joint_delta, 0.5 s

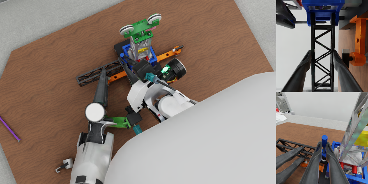R joints -19 -2 35 6 8 -25 15, 333 -15 137, 94 21 -26, 22 -98 -1, 8. L joints -31 10 -49 45 62 35 -2, 328 37 82, 83 -55 0, 0 1 -100, 34. Camera 151 45 817, 15 -8 -99, -45 -89 0

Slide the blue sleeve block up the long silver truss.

R490490521529532484468498 L500500500500500500500466
